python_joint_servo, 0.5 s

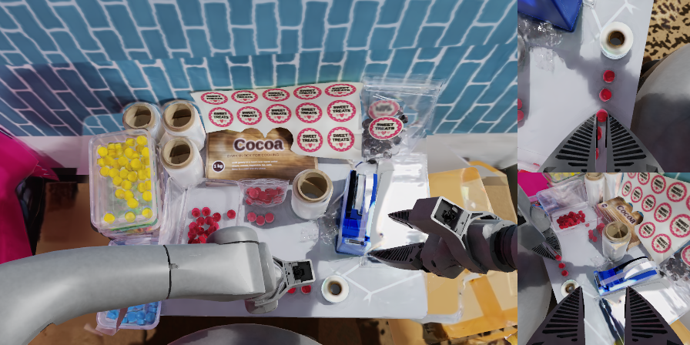R joints -31 -74 -13 -115 26 -55 66, 488 -275 167, 25 44 -86, 87 -50 0, 71. L joints -45 7 117 -90 -95 59 0, 411 -57 20, 3 -8 -100, -99 -17 -2, 14. Base. Camera 314 -74 954, 36 4 -93, 0 -100 -4
right.servo_j([-0.539, -1.300, -0.227, -1.999, 0.446, -0.964, 1.151])
right.gripper.move(0.071)
left.servo_j([-0.784, 0.126, 2.037, -1.563, -1.651, 1.030, 0.001])
left.gripper.move(0.014)
base.move(0.000, 0.000, 0.000)

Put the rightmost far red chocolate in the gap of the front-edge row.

right.gripper.move(0.072)
left.servo_j([-0.786, 0.121, 2.042, -1.558, -1.653, 1.025, 0.002])
left.gripper.move(0.029)
